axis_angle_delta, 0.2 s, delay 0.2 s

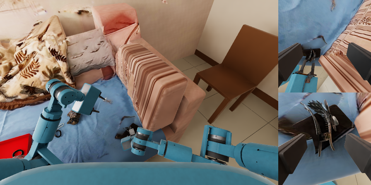R 423 24 55, 58 10 -81, 31 -94 10, 58. L 523 214 249, 38 -30 -87, 79 -38 48, 72. Base. Camera 60 -1 859, 68 -1 -74, -1 -100 1

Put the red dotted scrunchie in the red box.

right position: -2.8 -0.5 5.4; rotation: 0.22 0.86 -0.46 0.2
left position: 3.9 5.0 -6.4; rotation: 0.97 -0.14 -0.20 11.5
